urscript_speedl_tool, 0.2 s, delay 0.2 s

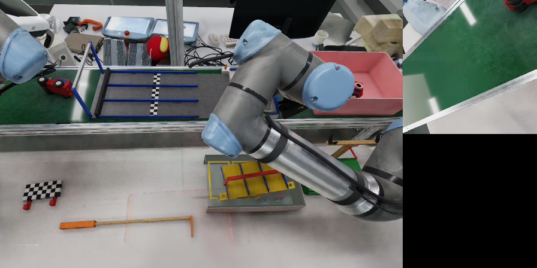R 235 554 444, 2 98 -21, -4 21 98, 0, tips -21 131 184, -19 145 187, -17 126 121, -38 126 106, -58 118 91. L -463 445 540, -21 98 4, 23 0 97, 72, tips 5 93 200, 0 179 200, 8 123 121, 30 123 107, 51 116 93. Camera 823, 4 85 52, 100 -5 0

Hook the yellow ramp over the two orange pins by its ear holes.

speedl(in_tool([0.007, -0.017, -0.078, 0.00, 0.00, 0.00]), a=5) # right
rq_move(255) # right
set_thumb([0.000, 0.000, 0.000]) # right
set_index([0.000, 0.000, 0.000]) # right
set_middle([0.000, 0.000, 0.000]) # right
set_ring([0.000, 0.000, 0.000]) # right
set_little([0.000, 0.000, 0.000]) # right
speedl(in_tool([0.000, 0.000, 0.000, 0.00, 0.00, 0.00]), a=5) # left
rq_move(68) # left
set_thumb([0.000, 0.000, 0.000]) # left
set_index([0.000, 0.000, 0.000]) # left
set_middle([0.000, 0.000, 0.000]) # left
set_ring([0.000, 0.000, 0.000]) # left
set_little([0.000, 0.000, 0.000]) # left
